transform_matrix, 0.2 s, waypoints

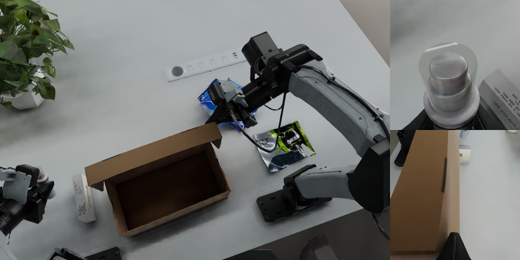R 201 -110 220, -5 86 -51, 100 7 3, 0. L 222 318 109, 66 -43 -62, -57 -82 -3, 30. Camera -75 21 827, 40 -13 -91, -32 -95 0
right matrix: -0.060 0.997 -0.051 0.201 0.510 0.074 0.857 -0.110 0.858 0.026 -0.513 0.220; gripper: 0.000
left matrix: 0.494 -0.570 0.656 0.222 -0.375 -0.821 -0.431 0.318 0.784 -0.033 -0.620 0.109; gripper: 0.030

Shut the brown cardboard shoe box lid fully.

right matrix: -0.030 0.998 -0.052 0.159 0.590 0.060 0.805 -0.114 0.807 -0.007 -0.591 0.209
left matrix: 0.366 -0.534 0.762 0.234 -0.245 -0.845 -0.475 0.325 0.898 -0.012 -0.440 0.095; gripper: 0.026
